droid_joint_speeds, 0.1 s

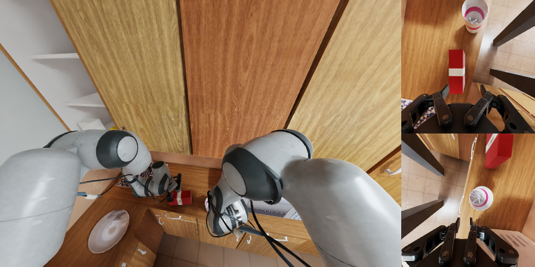R joints 31 50 -2 -137 10 194 -75, 409 -125 210, 13 -1 -99, 99 6 13, 31. L joints 0 52 -7 -124 -4 176 85, 500 223 210, 1 -10 -99, -100 -7 0, 85. Camera 71 -9 1068, 82 3 -57, 2 -100 -2

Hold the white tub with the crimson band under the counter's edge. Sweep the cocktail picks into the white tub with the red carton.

[0.00, -0.04, 0.00, -0.05, 0.00, 0.00, 0.00, 0.67, 0.02, -0.04, 0.00, -0.05, 0.00, 0.01, 0.01, 0.05]
